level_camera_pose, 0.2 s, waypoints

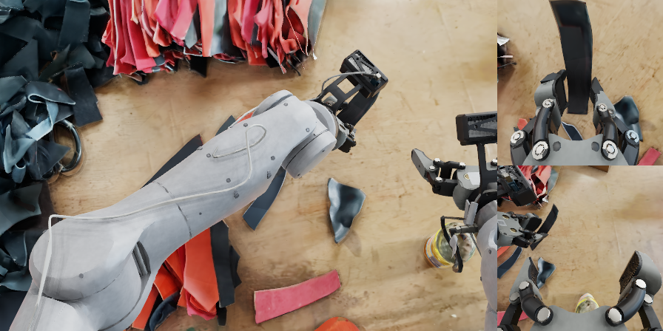R 297 821 260, -10 57 81, 99 2 12, 121. L 157 957 343, 41 84 36, 66 0 -75, 31. Camera 1025, 0 96 27, 100 0 0
R574705315490557581599502512121 L539739336541584536566500425031

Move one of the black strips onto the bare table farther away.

L541743337541583537567500426029
